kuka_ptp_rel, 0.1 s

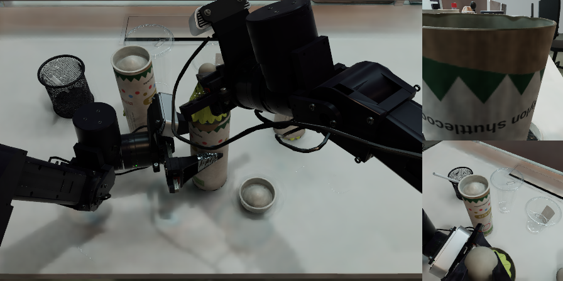R joints 38 100 95 -26 -1 1, 417 20 276, 65 55 -52, 61 -79 -5, 16. L joints -17 125 62 57 61 6, 427 18 116, 21 -98 -5, -98 -21 0, 65. Camera -4 9 702, 59 1 -81, 1 -100 -1

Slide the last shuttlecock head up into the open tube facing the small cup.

R: PTP_REL {A1 -0.06, A2 0.20, A3 -0.18, A4 0.34, A5 -0.08, A6 0.12}
R: GRIP(0.0)
L: GRIP(23.6)
